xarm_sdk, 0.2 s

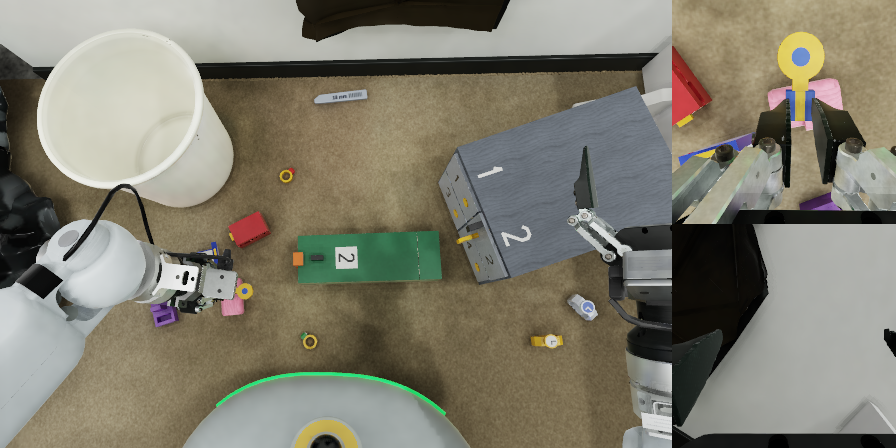R 464 -243 474, 98 13 18, -1 -80 61, 100. L 332 249 99, -4 -19 -98, -100 8 2, 17. Camera 306 1 860, 19 8 -98, 3 -100 -7
right.set_servo_cartesian([463.9, -243.4, 473.9, 73.6, -50.8, 110.2])
right.set_gripper_position(850)
left.set_servo_cartesian([332.2, 249.5, 99.1, 178.6, -10.8, -94.1])
left.set_gripper_position(145)

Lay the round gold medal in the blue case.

left.set_servo_cartesian([344.2, 318.3, 88.6, 179.1, -10.3, -87.3])
left.set_gripper_position(23)
